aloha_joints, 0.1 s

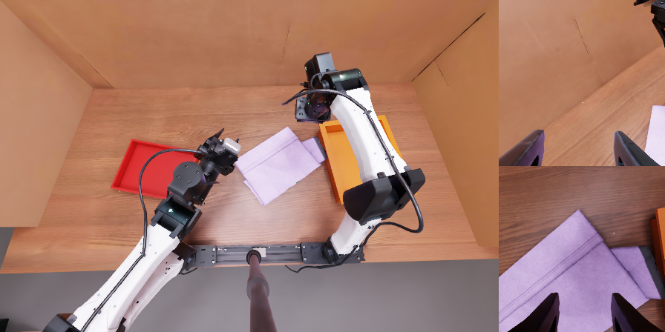R joints 13 114 115 -74 3 17, 437 -164 220, 30 2 -95, -8 -100 -4, 33. L joints -29 55 37 10 -4 24, 318 85 308, 90 -42 -14, -44 -80 -42, 45. Camera 63 32 796, 33 -1 -94, -2 -100 0
[-0.511, 0.964, 0.642, 0.172, -0.073, 0.424, 0.49, 0.224, 1.997, 2.015, -1.286, 0.044, 0.292, 0.36]

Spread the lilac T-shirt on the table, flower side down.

[-0.511, 0.964, 0.642, 0.172, -0.073, 0.424, 0.49, 0.212, 2.086, 2.049, -1.309, 0.015, 0.524, 0.37]
